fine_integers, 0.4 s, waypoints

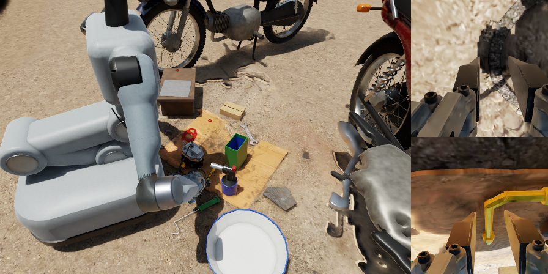R 257 -141 7, 46 52 -72, -65 75 13, 25. L 24 628 16, -1 0 -100, 96 -27 -1, 23. Camera -20 -871 1109, 24 66 -71, 94 -35 0
25696,-14098,744,-7908,23033,4877,2549,2444,62795,1615,-24987,-18979,165,2317

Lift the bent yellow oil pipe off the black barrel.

25506,-14289,554,-7930,23132,4835,2730,2528,62651,4518,-24950,-19317,27,2424
